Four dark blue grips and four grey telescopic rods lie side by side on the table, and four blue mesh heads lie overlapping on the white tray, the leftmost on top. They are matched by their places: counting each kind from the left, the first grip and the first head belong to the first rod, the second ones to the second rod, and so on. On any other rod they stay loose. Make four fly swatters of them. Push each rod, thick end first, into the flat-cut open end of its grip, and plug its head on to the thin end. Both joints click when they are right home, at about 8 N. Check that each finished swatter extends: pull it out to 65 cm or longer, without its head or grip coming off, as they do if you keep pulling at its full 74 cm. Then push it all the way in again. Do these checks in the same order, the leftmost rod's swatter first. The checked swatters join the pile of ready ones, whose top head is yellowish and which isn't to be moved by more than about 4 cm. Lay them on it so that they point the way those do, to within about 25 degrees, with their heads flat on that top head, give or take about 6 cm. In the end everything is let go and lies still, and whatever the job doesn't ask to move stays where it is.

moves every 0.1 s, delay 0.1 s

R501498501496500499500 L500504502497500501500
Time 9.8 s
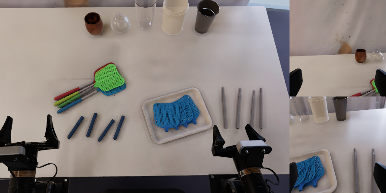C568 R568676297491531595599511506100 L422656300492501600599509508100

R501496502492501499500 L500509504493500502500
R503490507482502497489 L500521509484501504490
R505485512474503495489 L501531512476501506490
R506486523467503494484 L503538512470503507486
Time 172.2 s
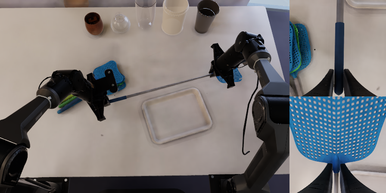C568 R569697354481598507527512405008 L465695323527596509529501404014

R552498503502503498492 L448506483495504508490
R543497502502503498492 L459505485495503507490
R534497502502502499492 L468505487496502506490
R523497502 L479505489497502505490
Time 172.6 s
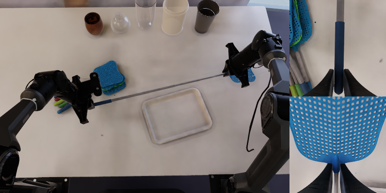C568 R580697354481598507525512404008 L453695321523597507526500403014

R517498502 L485504491497501504490
R513497503502501498492 L488504491497501503490
R512497503502501498492 L489504492497501503490
R512497503502501498492 L489504492497501503490
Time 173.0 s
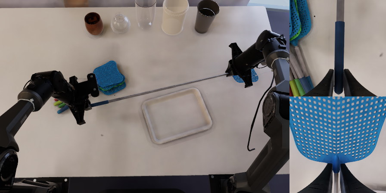C568 R581697355481598507525512404008 L452696320523597506526500403014

R512498502502501498492 L490504492497501503490
R510498502 L492503493498501503490
R508498502 L495502495
R505498502 L497501497
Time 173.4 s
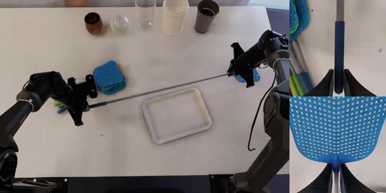C568 R583697354481598508524512404008 L450696319520598505526499403014

R503499502 L499501498
R501499502
R501499502
R500499502
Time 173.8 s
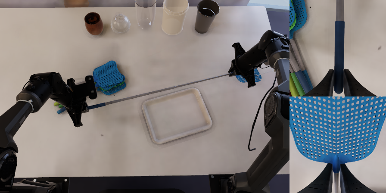C568 R584697355482598508524512404008 L449697318520598504526499403014

hold
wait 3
R495499500 L506499501
R489499500 L511499502500499500490
R475499500500499500492 L525499505
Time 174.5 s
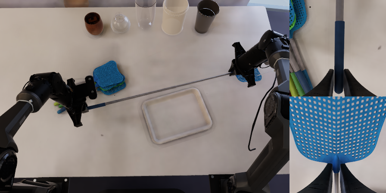C568 R584697355483598510525514404008 L450697318519598504526499403014

R460500498499497501492 L538499509501497499490
R444502494497496503492 L551499514501496498490
R429504489495495505492 L562498517502496497490
R424505485494495505492 L567496520503497496490
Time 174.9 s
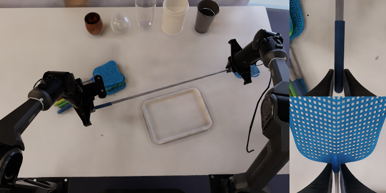C568 R577695358487598514527517405008 L459697320515599503530498404014

R424505483494495505492 L568496521503496495490
R426504481495495505492 L568496522503496495490
R427504480495495504492 L569496522503496495490
R428504478494495504492 L570495523503496495490
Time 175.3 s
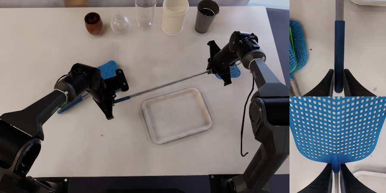C568 R559696356485598512532517407008 L475698326514599504533499406014

R428504477494495504492 L570496522502495495490
R432503476494495504492 L567496521502495494490
R436503476495495503492 L564496520502495494490
R448503477495496503492 L552497516502496494490
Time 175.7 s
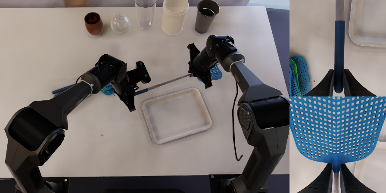C568 R542696353484598511535516408008 L491698332513599505535500406014

R459502480495497503492 L543497512502496494490
R470502482495498503492 L533496507502497493490
R475502483495498503492 L528495505502497493490
R479502484495499503492 L524495504502498493490
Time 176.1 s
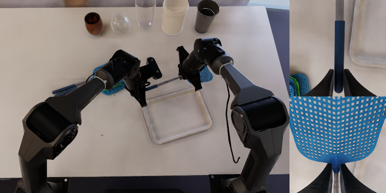C568 R536696351484598510537516408008 L497698335513599506536501407014

R480502485495499503492 L523495504502498493490
R481502485495499503492 L523495504502498493490
R482502485495498503492 L523496504502498493490
R482502485495498503492 L522496503502498493490
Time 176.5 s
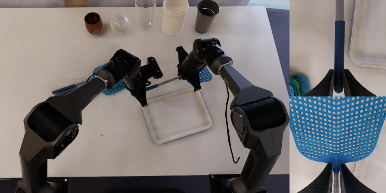C568 R536696351484598511537516408008 L497698335513599506536501407014

R482502485495498503492 L522496503502498493490
R484502486495499503492 L520496503502498493490
R490502489496500502492 L516495503502499494490
R496502492496500501492 L511495503502499496490
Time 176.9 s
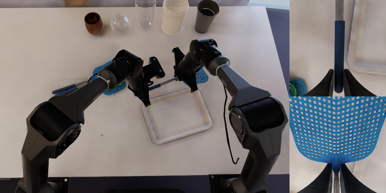C568 R532696349481598509538515409008 L501699335516599506538500408014

R499502495 L506495503502500497490
R499502496 L506495503502500497490
R498502497 L505496503502500498490
R498501497 L504496503
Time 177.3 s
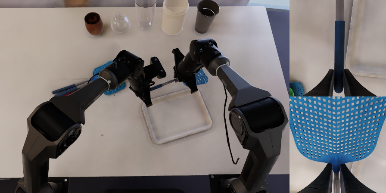C568 R532696348482598507537514408008 L501698335516598506538499408014

R497501498 L504496504
R497501498 L503496503
R497501499 L503497503
R497501499 L503497503
R497501499 L503497503
R497501499 L503497503
R497501499 L503497503
R497501499 L503497503
R497501499 L503497503
R497501499 L503497503
R497501499 L503497503
R497501499500500500518 L503497503
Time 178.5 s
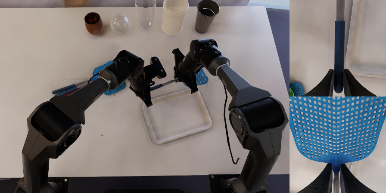C568 R532696348482598507537514408008 L501698335517598506538499408014

R497501499500500500518 L503497503
R497501499500500500514 L503497503
R509501505 L490504496497500503490
R516501508502502497500 L483508493495500506490
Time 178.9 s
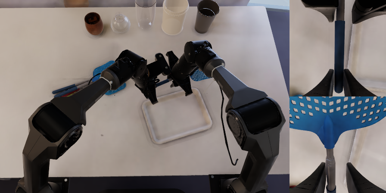C568 R527696345478598504538513409025 L507696338523596512538503408014

R514502508502501497500 L484508492495500506490
R510501506 L486507494496500505490
R506490505 L487510496497500505490
R505479504502500498500 L490512497497500505490
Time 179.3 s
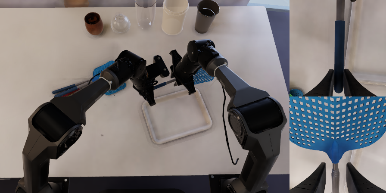C568 R530696347481598506538513408025 L504698336519598508538500407014

R504479504 L485509498498499503490
R504482502 L480507498
R503486501 L460506497498498499490
R503488501 L446501499500497496490
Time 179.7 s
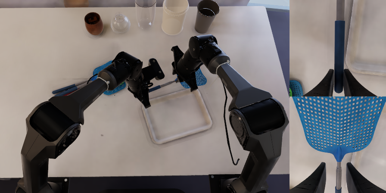C568 R532691348482598507538513408025 L496701333515599504539498408014

R502490501 L434498500500495493490
R501492501 L428498500501494493490
R500494501 L426499499501495493490
R500494501 L426499498501495493490
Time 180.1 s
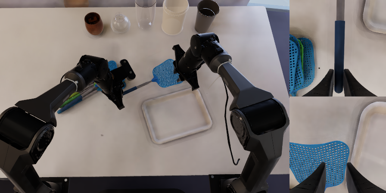C568 R532690348482598507537513408025 L472700331521598503545493411014

R500495500 L426499498501496493490
R499497500 L425499498500495493490
L424500498500496494490
L424500496500496494490
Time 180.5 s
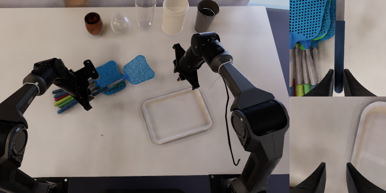C568 R532689348482598507537514408025 L446700331528596506550490414014

L434508493499497494490
L444515493499498494490
L468524495498499496490
L486530495498500497490
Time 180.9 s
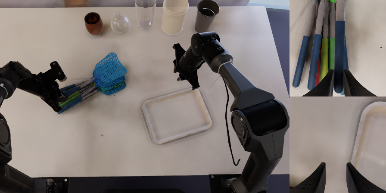C568 R532689348482598507537514408025 L425702329532594507553489416014

L498526497
L501519500
L501512501
L501508501
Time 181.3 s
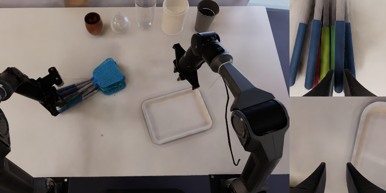C568 R532689348482598507537514408025 L424708329533594506552487416014

L501506500
L501505500
L501505500
L501505500
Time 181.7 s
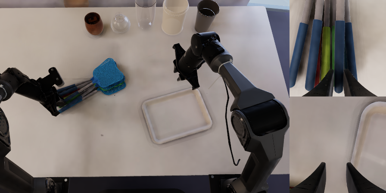C568 R532689348482598507537514408025 L425709329533594506552487416014

L501504500
L500502500
hold
hold
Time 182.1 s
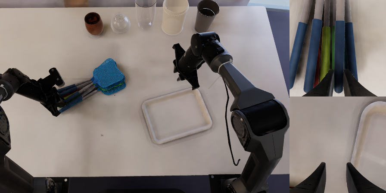C568 R532689348482598507538514408025 L425710329534594506553486416014

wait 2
L500500500500500500514
L500500500500500500510
L500500500500500500508
hold
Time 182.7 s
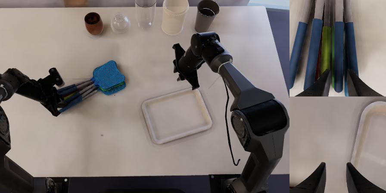C568 R532689348482598507538514408025 L425709329534594506553486416023

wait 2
L500494500
L500489500
L499475499
L498462499
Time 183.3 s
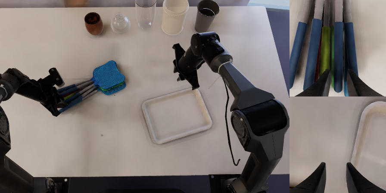C568 R532689348482598507538514408025 L425708328534594506553486416023

L489457494500500500512
L482458489500500500512
L481467488499501501512
L484475489499501501506
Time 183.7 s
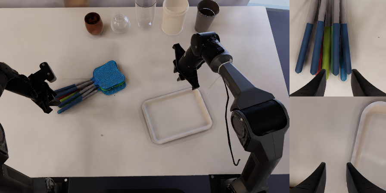C568 R532689348482598507538514408025 L421696327535594506553486417037

L491485493
L495491496
L498493499
L499494499
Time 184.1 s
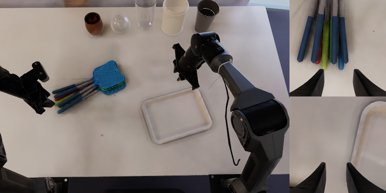C568 R532689348482598507538514408025 L419694325535594505554485417040

L499494499
L499494499
L499495500
L499497500
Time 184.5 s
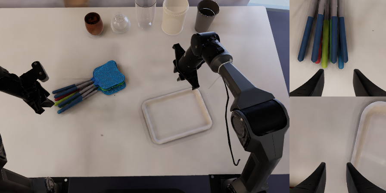C568 R532689348482598507538514408025 L418693325534594505553485416040

hold
hold
hold
hold
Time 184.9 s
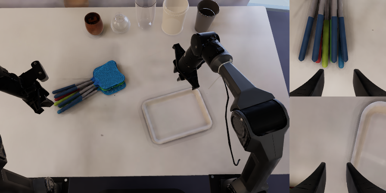C568 R532689348482598507538514408025 L418692325534594505553486416040

hold
hold
hold
hold
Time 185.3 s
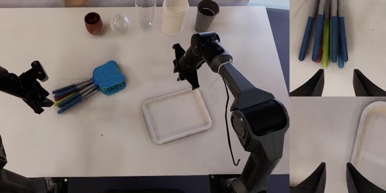C568 R532689348482598507538514408025 L418692325534594505553486416040

hold
hold
hold
hold
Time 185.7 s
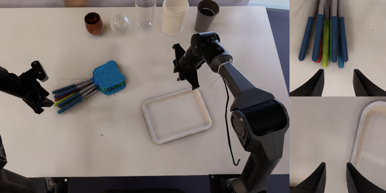C568 R532689348482598507538514408025 L418692325534594505553486416040

hold
hold
hold
hold
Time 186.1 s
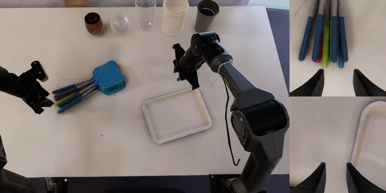C568 R532689348482598507538514408025 L418692325534594505553486416040

done
